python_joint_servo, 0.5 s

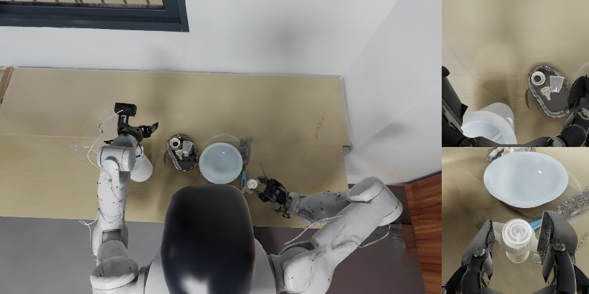R joints 26 -36 -93 -112 -18 8 -58, 318 -199 127, 56 79 -26, 82 -58 -1, 51. L joints 55 -69 -82 -112 65 8 -80, 558 245 313, 79 -12 -60, -16 -99 -2, 120. Camera 79 -35 1273, 34 -2 -94, -8 -100 0
right.servo_j([0.450, -0.626, -1.619, -1.963, -0.311, 0.148, -1.012])
right.gripper.move(0.051)
left.servo_j([0.957, -1.197, -1.439, -1.949, 1.137, 0.136, -1.398])
left.gripper.move(0.120)

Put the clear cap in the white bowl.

right.servo_j([0.932, -0.808, -1.755, -2.214, 0.154, 0.142, -0.492])
right.gripper.move(0.038)
left.servo_j([0.849, -1.262, -1.161, -1.697, 1.105, 0.167, -1.435])
left.gripper.move(0.085)
